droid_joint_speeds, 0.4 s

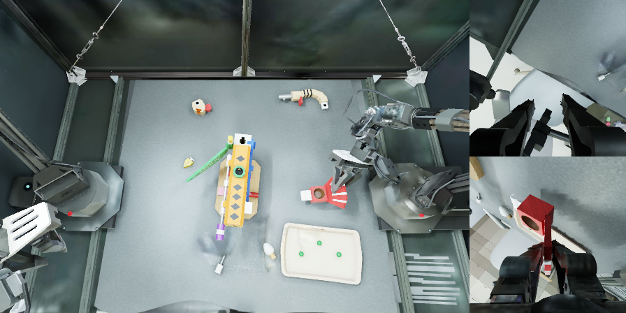R joints -50 -2 55 50 74 172, 13 -247 81, -73 32 -60, 7 -84 -54, 7. L joints -56 -39 19 1 92 -2, -158 356 315, -25 -18 -95, 57 -82 0, 27. Camera -146 29 828, 32 1 -95, 1 -100 0

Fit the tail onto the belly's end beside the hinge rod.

[0.08, -0.13, -0.20, 0.02, 0.14, 0.01, 1.00, 0.01, 0.06, -0.16, -0.01, 0.10, 0.01, 0.53]
